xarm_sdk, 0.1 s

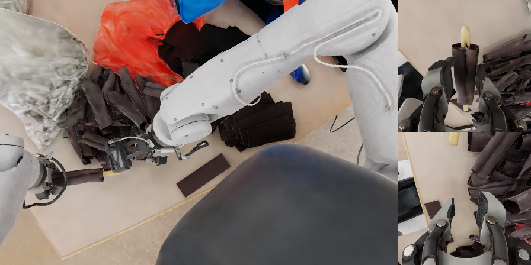R 387 10 138, 16 41 -90, 94 -35 1, 32. L 484 226 122, 1 0 -100, 84 -55 1, 28. Camera 184 15 989, 18 -15 -97, -64 -77 0
right.set_servo_cartesian([387.2, 9.6, 137.5, 179.5, -25.8, 69.6])
right.set_gripper_position(226)
left.set_servo_cartesian([484.2, 226.1, 122.0, 179.5, -0.6, 56.8])
left.set_gripper_position(196)

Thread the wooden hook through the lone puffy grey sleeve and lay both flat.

right.set_servo_cartesian([376.8, -15.9, 148.1, 179.4, -26.0, 69.5])
right.set_gripper_position(229)
left.set_servo_cartesian([493.7, 243.2, 112.7, 179.8, -0.3, 49.4])
left.set_gripper_position(0)
